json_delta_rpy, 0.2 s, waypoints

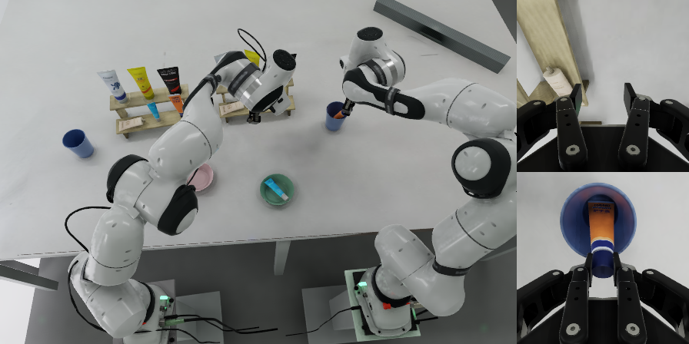R 591 -359 112, -3 -2 -100, 84 -54 -1, 25. L 586 1 139, 19 30 -94, -98 10 -17, 48. Camera -150 1 1143, 45 -1 -89, -7 -100 -2

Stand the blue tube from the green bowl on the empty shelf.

{"right": {"position": {"x": -0.3, "y": -2.9, "z": 17.1}, "rotation": {"roll": -0.1, "pitch": -0.3, "yaw": -0.4}, "grip": 0.00}, "left": {"position": {"x": -75.9, "y": -20.2, "z": -5.7}, "rotation": {"roll": -13.0, "pitch": 14.4, "yaw": -15.9}, "grip": 0.54}}
